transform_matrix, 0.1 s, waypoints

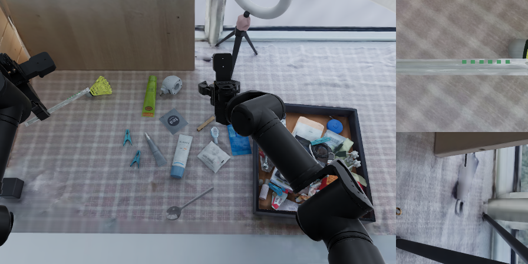R 712 -81 45, 71 5 -70, 8 -100 0, 75. L 582 456 80, 11 8 -99, -80 -58 -13, 11. Camera 155 3 863, 42 -2 -91, -1 -100 2
right matrix: 0.695 0.076 0.715 0.712 0.054 -0.997 0.054 -0.081 0.717 0.001 -0.697 0.045; gripper: 0.075
left matrix: 0.586 -0.803 0.106 0.582 -0.810 -0.581 0.077 0.456 0.000 -0.131 -0.991 0.080; gripper: 0.011

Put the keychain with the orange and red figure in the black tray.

right matrix: 0.695 0.075 0.716 0.722 0.056 -0.997 0.051 -0.080 0.717 0.005 -0.697 0.026; gripper: 0.076
left matrix: 0.585 -0.804 0.105 0.582 -0.811 -0.580 0.076 0.455 0.000 -0.129 -0.992 0.079; gripper: 0.000
